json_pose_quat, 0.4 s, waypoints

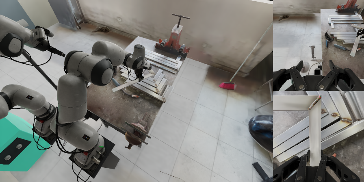R 638 -224 113, 0 0 -100, -54 -84 0, 39. L 351 266 411, 50 -1 -86, 0 -100 0, 89. Camera 1 -559 971, 49 28 -83, 49 -87 0
{"right": {"position": [0.638, -0.224, 0.113], "rotation": [0.001, 0.960, -0.281, 0.000], "gripper": 0.039}, "left": {"position": [0.351, 0.266, 0.411], "rotation": [0.003, 0.965, -0.001, 0.262], "gripper": 0.089}}

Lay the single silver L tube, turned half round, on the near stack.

{"right": {"position": [0.696, -0.229, 0.094], "rotation": [0.001, 0.881, -0.472, 0.001], "gripper": 0.030}}
